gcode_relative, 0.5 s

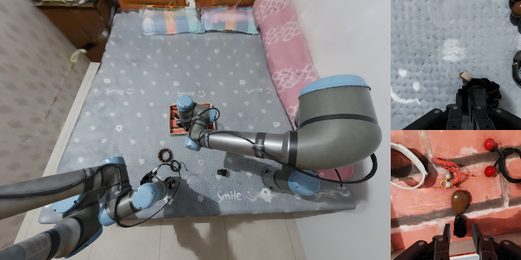R 364 25 33, 0 -1 -100, -12 -99 1, 35. L -4 156 35, 0 0 -100, 71 -71 0, 12. Camera 72 -3 766, 35 -4 -94, -5 -100 2

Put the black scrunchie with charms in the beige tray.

T1 G91 G1 X0.0 Y0.2 Z24.0 A-0.1 B0.1 C-0.1 S59.7
T2 G91 G1 X0.1 Y-0.2 Z29.0 A0.1 B0.0 C0.0 S0.0
